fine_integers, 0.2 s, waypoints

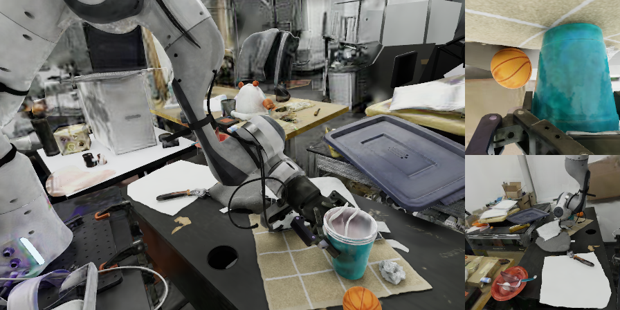R 573 -391 74, 12 -91 -41, 99 12 3, 83. Camera 205 -639 480, 41 81 -43, 87 -49 -9
57307,-39117,7390,14129,15603,-8864,8256

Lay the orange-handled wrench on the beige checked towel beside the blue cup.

57570,-39193,7376,14042,15545,-8969,8760
